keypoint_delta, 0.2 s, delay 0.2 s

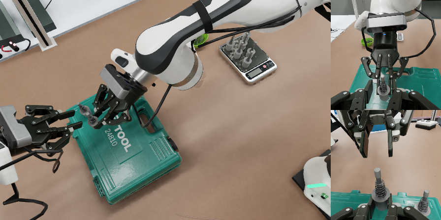R -184 646 273, -70 50 -51, -58 0 81, 26. L -220 569 245, 71 47 52, 59 0 -81, 37. Camera 810, 1 90 43, 100 -1 0

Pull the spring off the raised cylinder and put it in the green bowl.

R501490500483494517513495475 L500500500497500504503500497
